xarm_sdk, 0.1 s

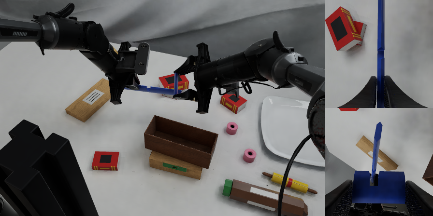R 401 40 172, 15 77 -62, -83 -24 -50, 56. L 404 165 134, 44 -25 -87, -90 -19 -40, 8. Camera -100 -86 616, 66 23 -72, 32 -95 0
right.set_servo_cartesian([401.2, 39.7, 171.6, -141.1, 37.2, -47.6])
right.set_gripper_position(480)
left.set_servo_cartesian([403.8, 164.5, 134.3, -155.3, -17.8, -86.0])
left.set_gripper_position(64)

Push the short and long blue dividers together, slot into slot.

right.set_servo_cartesian([390.3, 43.4, 187.8, -146.4, 44.3, -55.2])
right.set_gripper_position(389)
left.set_servo_cartesian([402.3, 111.7, 149.5, -155.5, -21.5, -89.1])
left.set_gripper_position(0)
